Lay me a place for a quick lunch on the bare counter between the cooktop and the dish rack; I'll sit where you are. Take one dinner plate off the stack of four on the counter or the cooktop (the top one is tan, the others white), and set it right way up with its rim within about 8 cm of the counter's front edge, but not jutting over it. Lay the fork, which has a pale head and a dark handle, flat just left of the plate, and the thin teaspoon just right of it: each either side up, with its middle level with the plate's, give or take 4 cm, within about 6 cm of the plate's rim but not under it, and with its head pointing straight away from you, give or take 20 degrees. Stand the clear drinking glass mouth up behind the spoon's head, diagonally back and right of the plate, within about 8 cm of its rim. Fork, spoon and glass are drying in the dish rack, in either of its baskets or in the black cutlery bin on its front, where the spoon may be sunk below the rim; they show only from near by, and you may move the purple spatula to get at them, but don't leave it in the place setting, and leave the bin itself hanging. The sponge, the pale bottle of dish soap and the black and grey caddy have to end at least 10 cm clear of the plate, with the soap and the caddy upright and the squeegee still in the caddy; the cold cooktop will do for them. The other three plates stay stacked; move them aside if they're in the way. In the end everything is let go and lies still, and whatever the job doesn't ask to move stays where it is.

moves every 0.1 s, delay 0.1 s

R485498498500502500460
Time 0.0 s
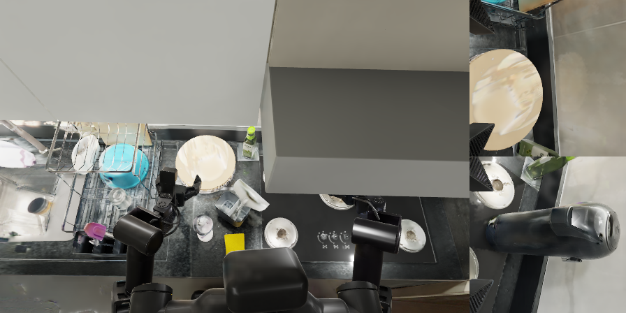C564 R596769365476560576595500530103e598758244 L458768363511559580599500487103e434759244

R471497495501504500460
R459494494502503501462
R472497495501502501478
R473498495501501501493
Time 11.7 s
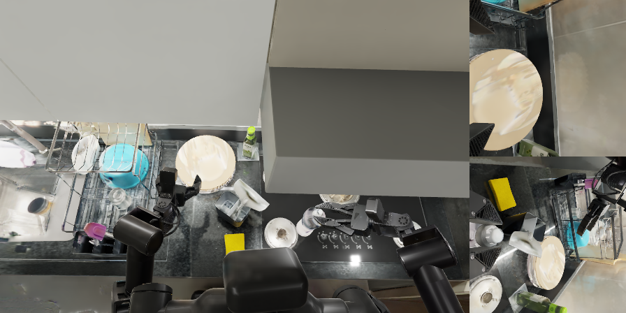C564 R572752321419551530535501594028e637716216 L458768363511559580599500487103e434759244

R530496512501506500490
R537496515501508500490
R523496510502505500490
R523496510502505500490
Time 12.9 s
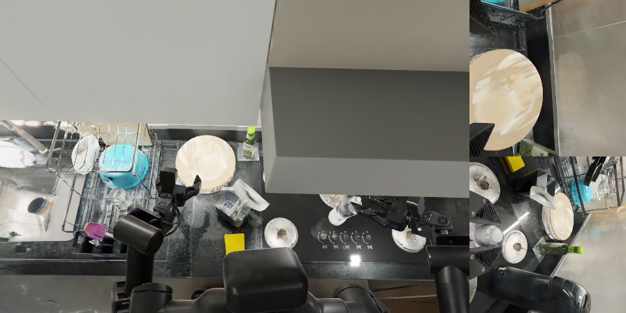C564 R605753332429551549557501582028e635720216 L458768363511559580599500487103e434759244

R530496512501506501490
R537496514501507500490
R523494510502504500490
R523494510502505500490
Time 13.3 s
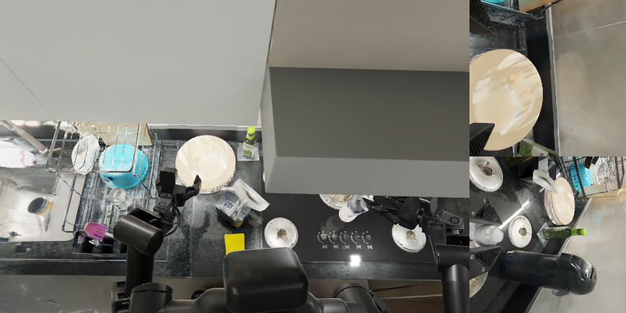C564 R616754336434551555564501577028e636720218 L458768363511559580599500487103e434759244

R529495512501506500490
R536495514501507500490
R523494511502505500490
R522494510502505500490e501504508
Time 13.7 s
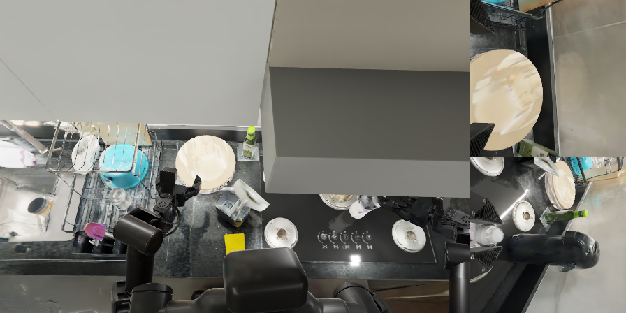C564 R628754340438551560570501571028e637720221 L458768363511559580599500487103e434759244

R529495512502506500490
R536496514501507500490
R522495510501504500490
R522496510502504500490
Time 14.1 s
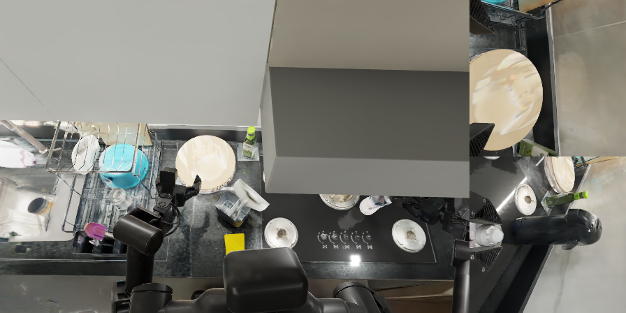C564 R639754343444551565576501565028e638720224 L458768363511559580599500487103e434759244

R529500512502506500490
R532500513501507500490
R518497509501503500490
R509501506502501500490
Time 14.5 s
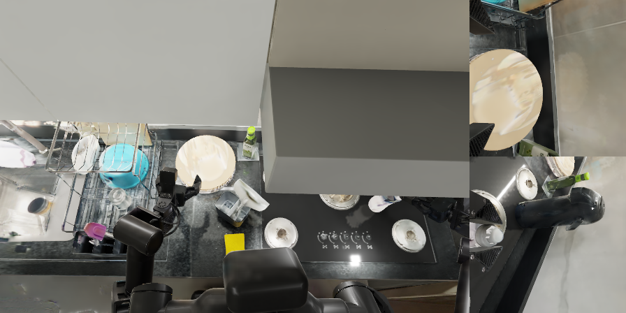C564 R649756347449551569581501559028e639720228 L458768363511559580599500487103e434759244

R506508505
R505512504
R502509503
R501505503501501500490e496508502
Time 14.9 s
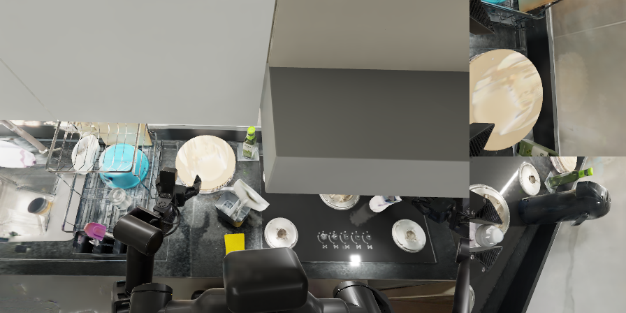C564 R651761347449551569581501559028e639720230 L458768363511559580599500487103e434759244

R501501503e497507501
R499498503
R499499503
R500502502
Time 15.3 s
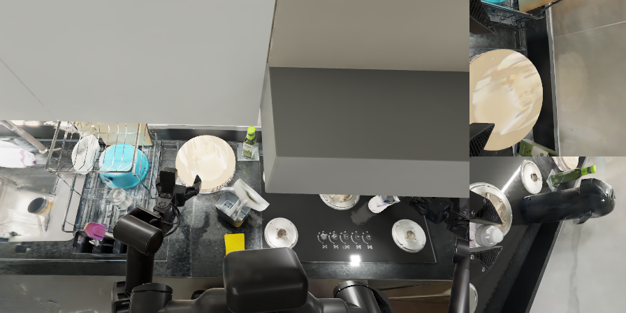C564 R651764348450551570581501558028e638722230 L458768363511559580599500487103e434759244

R501503502
R501502503
R501501502
hold
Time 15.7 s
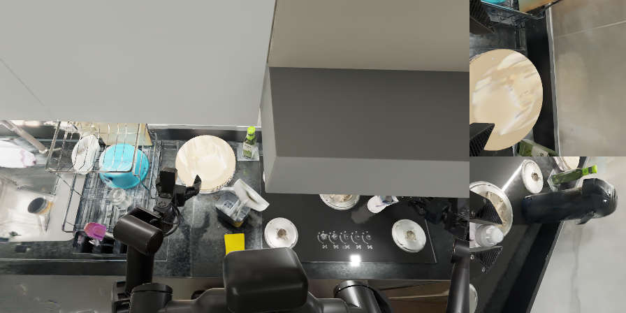C564 R651765348450550570581500558028e638723231 L458768363511559580599500487103e434759244

hold
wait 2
R501500500500500500525
R500500500500500500525
R500500500500500500522
